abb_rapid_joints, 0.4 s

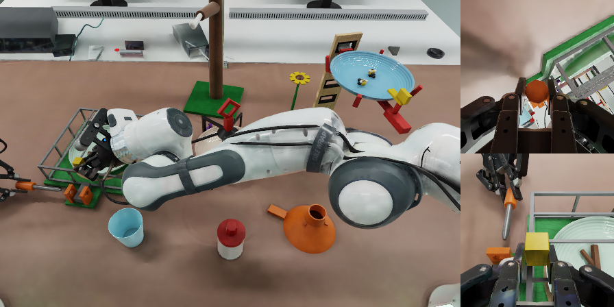R joints 55 77 25 -48 1 175 -31, 361 365 96, 13 80 -58, 99 -16 0, 22. L joints 12 21 21 -148 -66 109 28, 334 535 43, 16 -85 -50, 85 -14 51, 23. Camera -134 6 728, 65 -4 -76, -2 -100 3
T_ROB_R: MoveAbsJ [55.0,76.7,25.2,-48.2,1.2,175.0,-31.2], vmax, fine, tool0;
T_ROB_R: g_MoveTo 22.5;
T_ROB_L: MoveAbsJ [11.9,20.7,20.7,-147.6,-66.4,109.0,27.8], vmax, fine, tool0;
T_ROB_L: g_MoveTo 23.5;

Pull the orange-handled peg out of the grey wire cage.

T_ROB_R: MoveAbsJ [55.1,77.7,25.7,-47.5,1.1,175.3,-31.6], vmax, fine, tool0;
T_ROB_R: g_MoveTo 0.0;
T_ROB_L: MoveAbsJ [12.2,20.8,20.8,-147.0,-65.3,108.5,26.5], vmax, fine, tool0;
T_ROB_L: g_MoveTo 0.3;
